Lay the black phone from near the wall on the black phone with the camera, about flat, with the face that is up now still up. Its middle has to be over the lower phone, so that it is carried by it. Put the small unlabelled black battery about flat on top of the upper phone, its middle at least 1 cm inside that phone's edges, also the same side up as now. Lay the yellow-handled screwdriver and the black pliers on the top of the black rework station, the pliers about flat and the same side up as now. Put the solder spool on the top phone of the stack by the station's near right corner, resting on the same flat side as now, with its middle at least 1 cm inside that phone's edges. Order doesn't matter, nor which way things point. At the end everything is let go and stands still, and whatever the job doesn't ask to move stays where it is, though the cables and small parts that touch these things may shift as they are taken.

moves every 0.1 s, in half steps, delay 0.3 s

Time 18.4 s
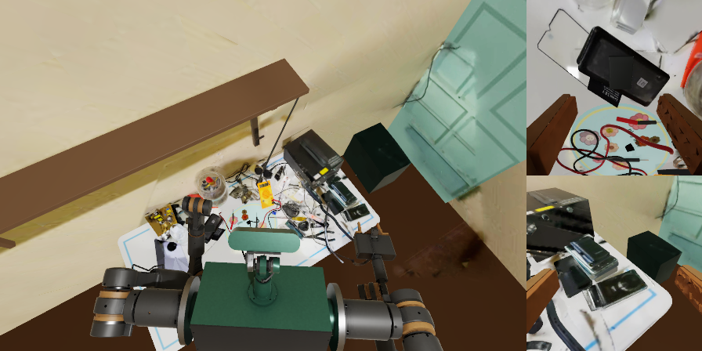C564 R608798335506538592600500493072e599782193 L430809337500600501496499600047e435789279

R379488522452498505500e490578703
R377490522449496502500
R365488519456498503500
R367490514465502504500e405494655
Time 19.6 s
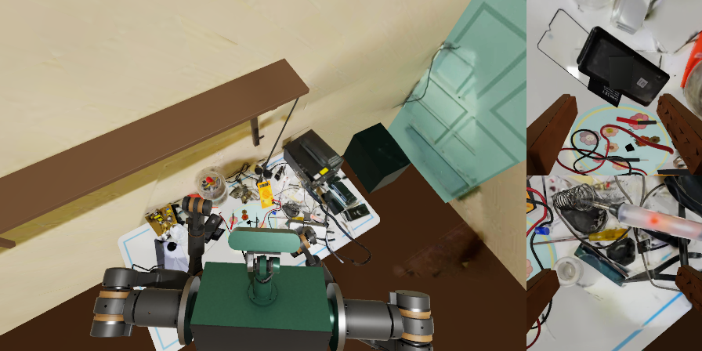C564 R538803336506592539599500483072e560790256 L430809337500600501496499600047e435789279

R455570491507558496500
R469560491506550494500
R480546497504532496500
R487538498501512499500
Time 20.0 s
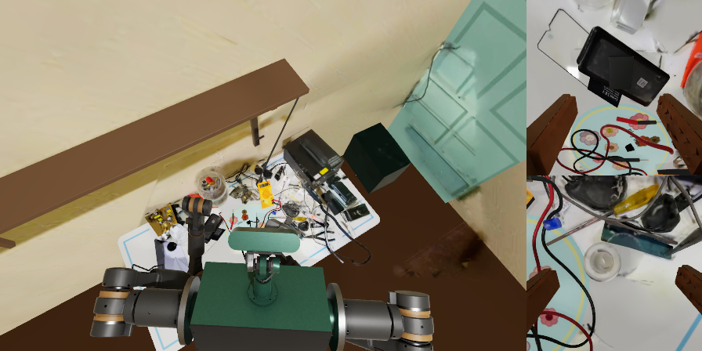C564 R521816334520592534586500450072e547784253 L430809337500600501496499600047e435789279

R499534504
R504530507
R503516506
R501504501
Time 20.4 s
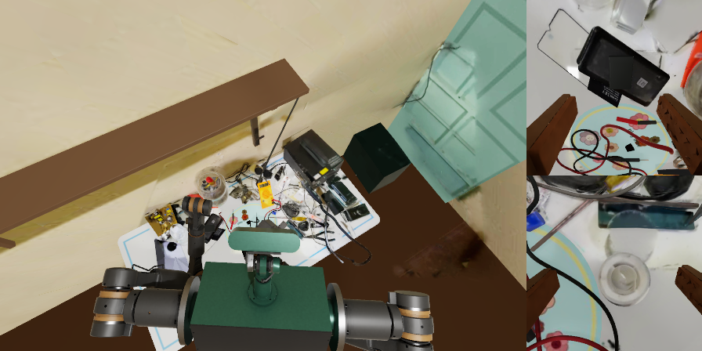C564 R517825333528591532575500434072e543781252 L430809337500600501496499600047e435789279

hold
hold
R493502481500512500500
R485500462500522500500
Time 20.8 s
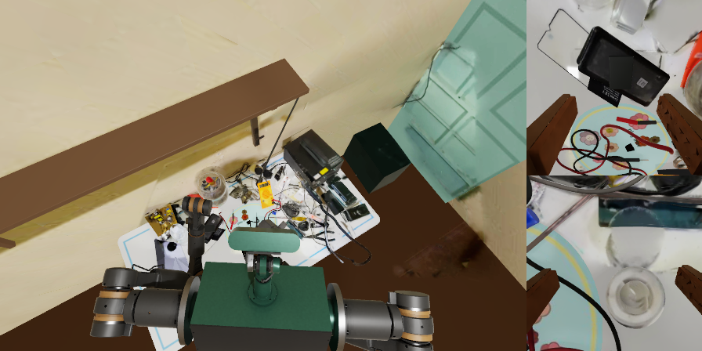C564 R518828334528591532575500434072e544781252 L430809337500600501496499600047e435789279

R484510457499524501500
R487520460499524501500
R499530482499514499500
R507536502
R511532509
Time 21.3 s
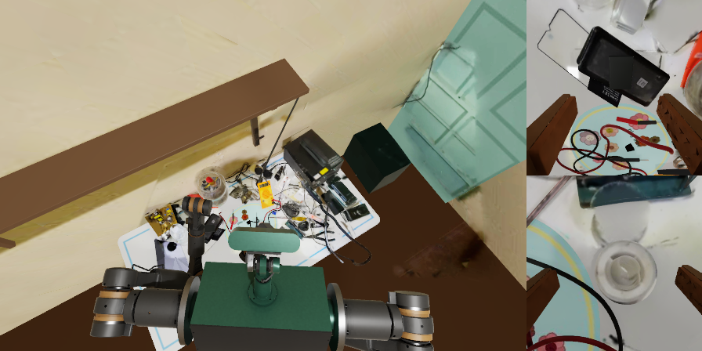C564 R515830328532591527563501423072e541780250 L430809337500600501496499600047e435789279

R511526509
R510522507
R508520506
R506512503
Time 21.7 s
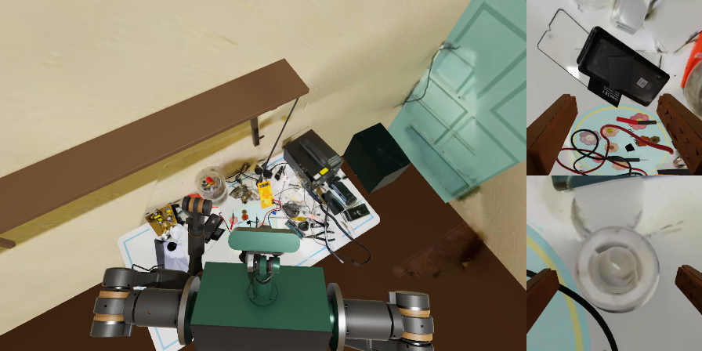C564 R516836327534591525560500420072e541780250 L430809337500600501496499600047e435789279

hold
hold
hold
R500500500500500500473
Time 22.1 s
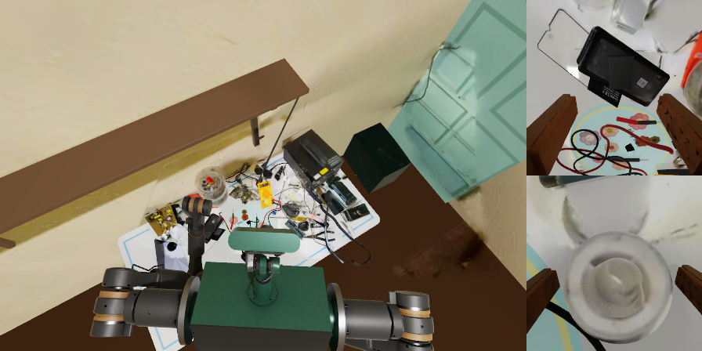C564 R518839328534591525560500420072e543781250 L430809337500600501496499600047e435789279

R500500500500500500473
R500500500500500500481
R500500500500500500492
R500500500500500500492
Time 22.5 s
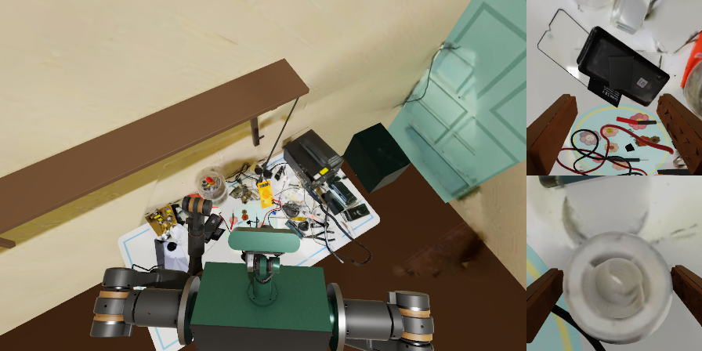C564 R518839328534591525560500420058e543781250 L430809337500600501496499600047e435789279

R500500500500500500492
R500478500
R500458500
R499432501501490501490
R499412501501482501490
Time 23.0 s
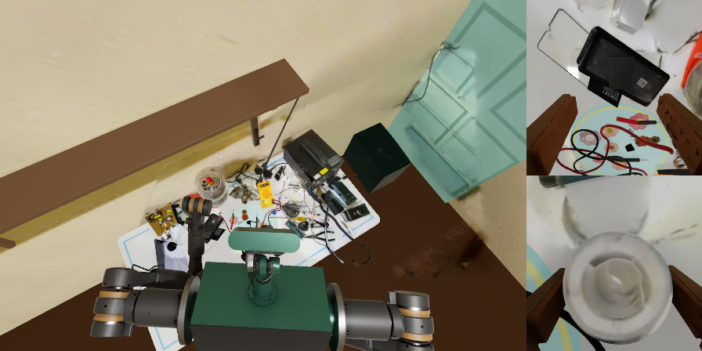C564 R518838328534591525560499420053e542781250 L430809337500600501496499600047e435789279

R497408500500458500490
R496410501500436500490
R506416506501430501490
R514420512501430501490
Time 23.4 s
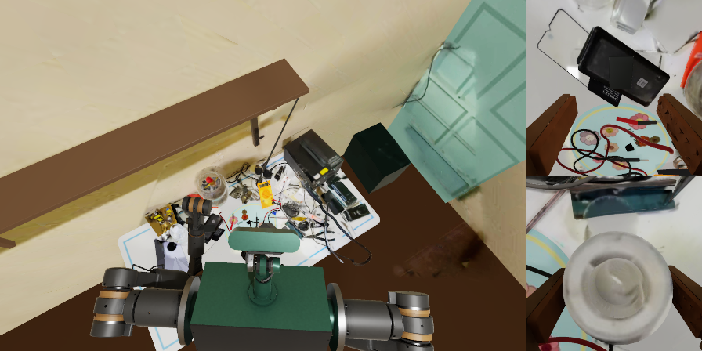C564 R518823328531591529570500428053e543781249 L430809337500600501496499600047e435789279

R547438538501458501490
R575454561501486501490
R592476573
R599490577
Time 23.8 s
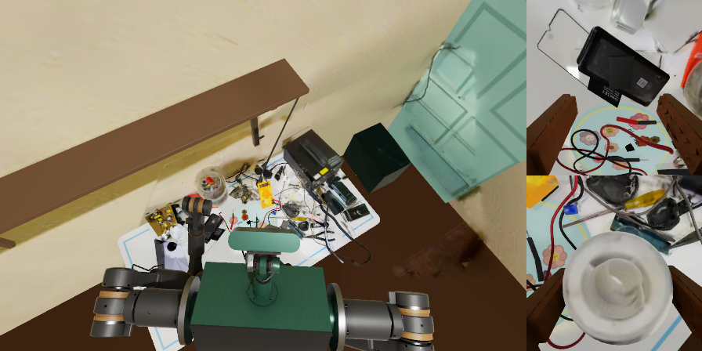C564 R520806330513591540595500469053e548785250 L430809337500600501496499600047e435789279

R605496580501504499490
R605494580e538504563
R603494578e540500564
R602496577500504500490
